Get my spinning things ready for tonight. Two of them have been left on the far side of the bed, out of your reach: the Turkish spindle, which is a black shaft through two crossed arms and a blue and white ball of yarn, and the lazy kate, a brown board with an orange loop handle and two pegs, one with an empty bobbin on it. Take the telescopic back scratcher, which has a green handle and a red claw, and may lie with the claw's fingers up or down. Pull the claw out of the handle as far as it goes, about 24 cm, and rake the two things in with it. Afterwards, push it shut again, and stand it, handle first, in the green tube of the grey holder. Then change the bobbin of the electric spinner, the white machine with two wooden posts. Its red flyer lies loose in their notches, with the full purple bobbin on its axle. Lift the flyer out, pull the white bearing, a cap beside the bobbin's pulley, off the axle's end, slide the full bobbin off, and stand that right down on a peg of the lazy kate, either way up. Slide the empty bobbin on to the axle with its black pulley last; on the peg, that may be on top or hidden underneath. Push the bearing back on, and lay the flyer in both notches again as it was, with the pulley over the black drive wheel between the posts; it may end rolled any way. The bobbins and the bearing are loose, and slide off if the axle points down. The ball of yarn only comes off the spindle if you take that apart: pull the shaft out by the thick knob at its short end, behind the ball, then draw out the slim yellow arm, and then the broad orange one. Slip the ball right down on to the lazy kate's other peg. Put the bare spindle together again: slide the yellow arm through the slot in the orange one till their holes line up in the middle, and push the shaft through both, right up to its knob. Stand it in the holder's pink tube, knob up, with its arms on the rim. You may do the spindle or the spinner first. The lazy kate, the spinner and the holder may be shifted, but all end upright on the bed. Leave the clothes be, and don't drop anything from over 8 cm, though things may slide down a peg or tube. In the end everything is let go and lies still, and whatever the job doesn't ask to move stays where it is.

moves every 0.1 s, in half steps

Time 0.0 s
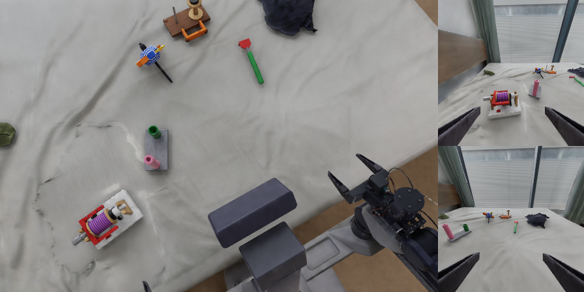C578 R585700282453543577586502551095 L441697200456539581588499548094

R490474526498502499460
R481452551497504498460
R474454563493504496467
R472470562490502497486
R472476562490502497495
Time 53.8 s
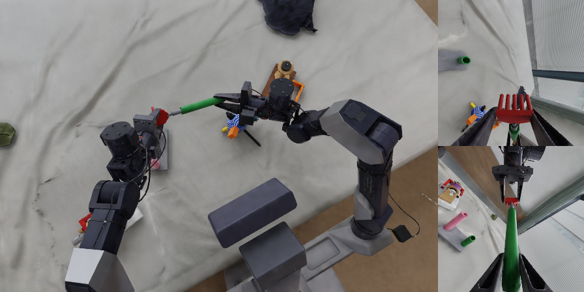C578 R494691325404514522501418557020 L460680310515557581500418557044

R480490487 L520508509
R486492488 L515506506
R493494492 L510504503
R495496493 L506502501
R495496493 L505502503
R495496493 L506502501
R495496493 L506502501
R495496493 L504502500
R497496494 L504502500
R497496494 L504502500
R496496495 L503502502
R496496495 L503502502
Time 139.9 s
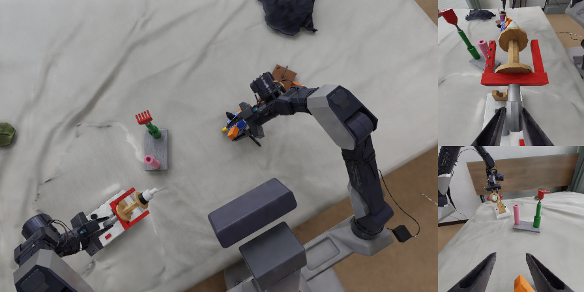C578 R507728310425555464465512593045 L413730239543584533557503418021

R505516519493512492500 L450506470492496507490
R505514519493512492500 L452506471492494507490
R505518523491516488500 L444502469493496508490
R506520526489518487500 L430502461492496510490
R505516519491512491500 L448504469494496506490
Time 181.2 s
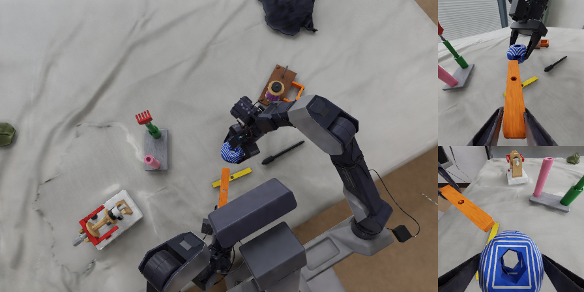C578 R510745299454584470451504587080 L501741253502569572599508490026

R524466552503526502490 L500506491
R525466550503526499490 L500506491
R531468556501532498490 L499506493
R526472549503524499490 L498504495
R528470552503526499490
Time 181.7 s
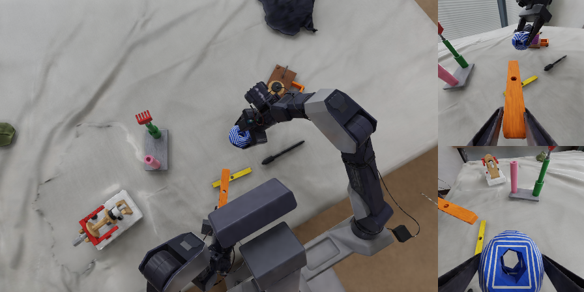C578 R516739311450585482473505596080 L501741252502570572599508490026

R533468557501532498490
R527472549503526499490
R527470549503526499490
R533468557501532498490
R528474548503524499490
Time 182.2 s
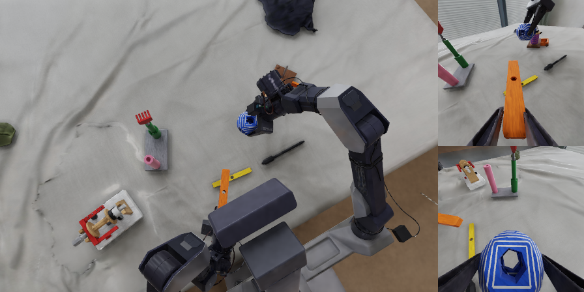C578 R523735322449586493497507600080 L501741252502570572599508490026

R528472552504526500490
R533472560501534498490
R526476551504524497490
R528476552505524498490
R534478558501534498490
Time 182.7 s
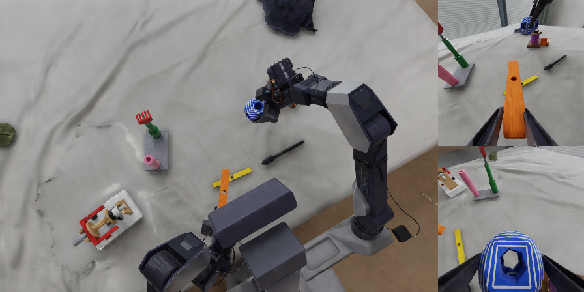C578 R530731333451587504520507598080 L501741252502570571599508490026

R528482548503526499490
R527482549504524497490
R533482560502534497490
R527486549503524499490
R529490546503524499490
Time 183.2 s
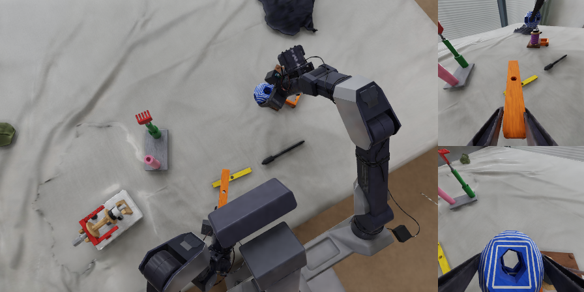C578 R537728345455588515543506590080 L501741252502570571599508490026

R535492556499534497490
R528492545502524497490
R528496548502524497490
R535496556499534497490
R529496546502524497490
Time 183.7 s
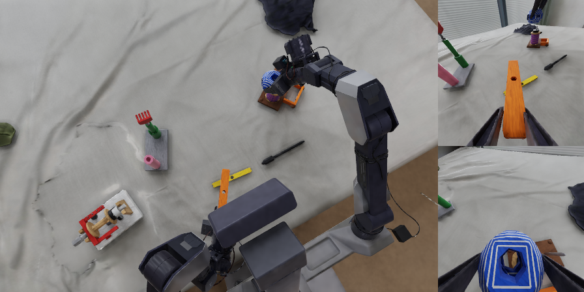C578 R544727356462589525564506577080 L501741252502570571599508490026

R531500547502524497490
R537500557499532497490
R529498546502522497490
R532500545502524497490
R535500552499532497490
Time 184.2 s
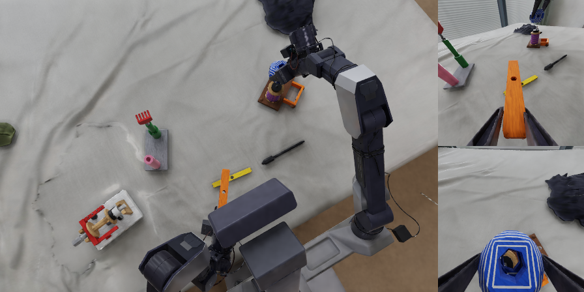C578 R551727366471591531580505560080 L501741252502570571599508490026

R527496547501524498490
R526500540502520497490
R525502537499522497490
R525498537501520498490
R523500533501516498490
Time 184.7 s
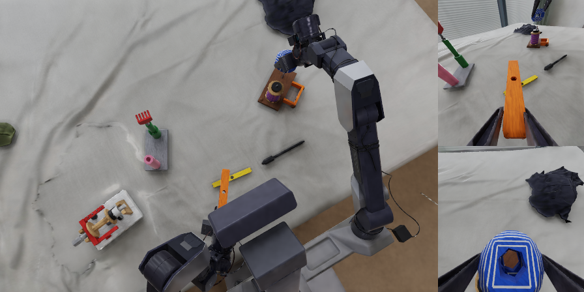C578 R556728375479591535589504545080 L501741252502570571599508490026

R515508522501512498490
R512512516501508498490
R508512511
R508508511503506499490
R510508510503506499490
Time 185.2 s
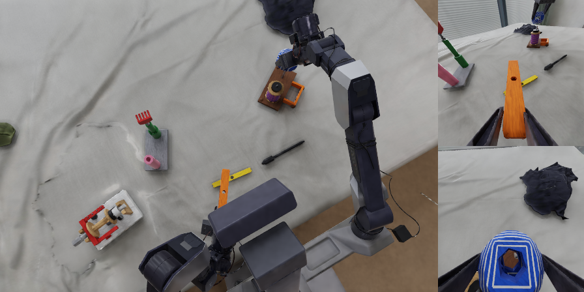C578 R558731378481591536592503540080 L501741252502570571599508490026

R508508511503504499490
R507506508
R506502506
R504496505
R504496505
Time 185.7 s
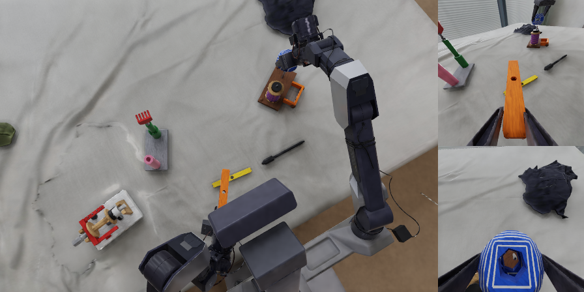C578 R558733378482592536592503539080 L501741252502570571599508490026

R504494505
R504494505
R504494505
R503494504
R501496503
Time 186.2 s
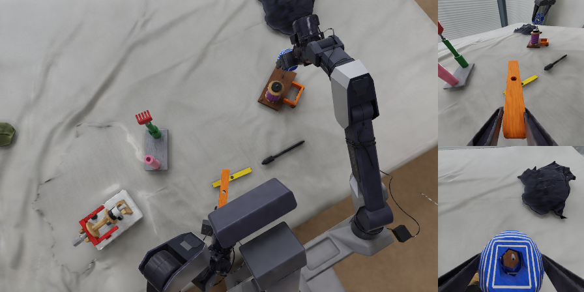C578 R559733379482591537592502539080 L501741252502570571599508490026

hold
hold
R504504500503500499490
R511512501505500498490
R510510499
R505502498
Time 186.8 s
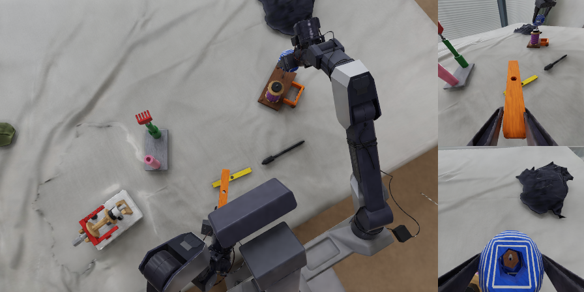C578 R560734379483591539593501538080 L501741252502570571599508490026

R500504500
R498508499
R499516497
R499518497
R498530499
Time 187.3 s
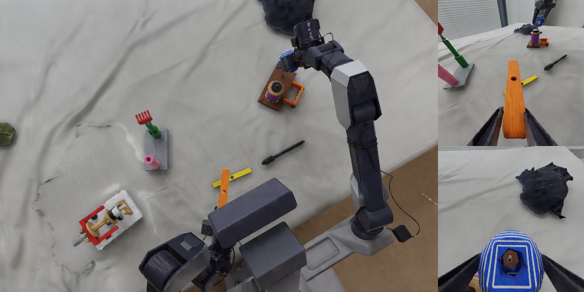C578 R560736380483590540593501538080 L501741252502570571599508490026

R497544496
R498556495
R500558491
R498550492
R495540493
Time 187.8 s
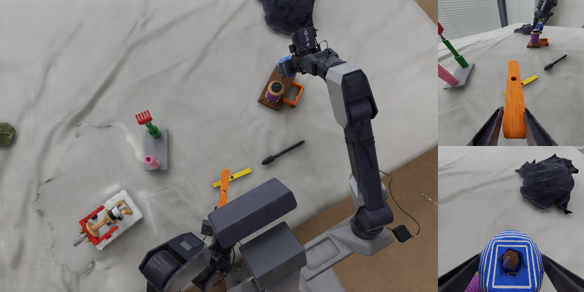C578 R561746380484590540593500538080 L501741252502570571599508490026

R494532494
R496526495
R496524495
R497524494
R497524494
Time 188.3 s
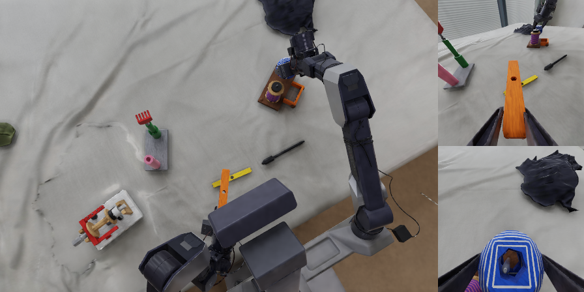C578 R561750380483590540593500538080 L501741252502570571599508490026

R495526493
R494520494
R494514494
R496510495
R496508495
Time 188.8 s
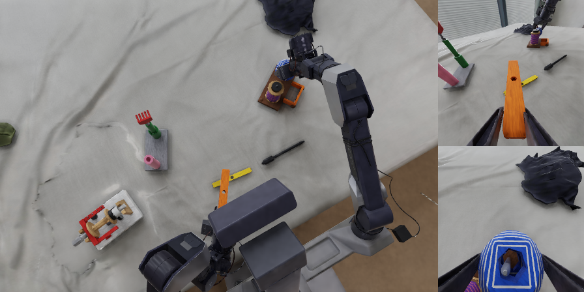C578 R561752379483590540593500538080 L501741252502570571599508490026

R496506495
R496506495
R497506496
R499504497
hold
hold
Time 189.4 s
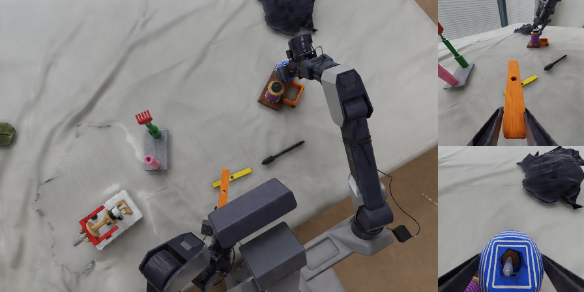C578 R561753379483590539592500538080 L501741252502570571599508490026

hold
R498500499500500500515
R498500499500500500515
R500500500500500500512
hold
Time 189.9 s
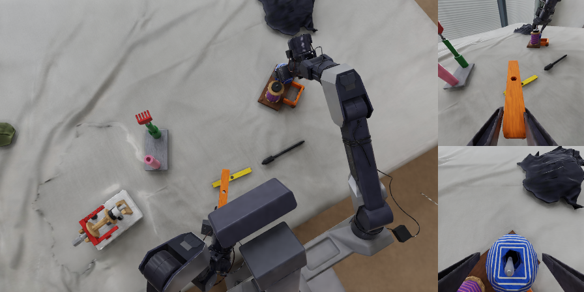C578 R560753379483590540592500538093 L501741252502570571599508490026

hold
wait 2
R500472491 L486508513503490499490
R500442484500496500500 L470514525504480500490
R498432487 L469518524503480502490
R488428484503490499460 L469516526503480502490
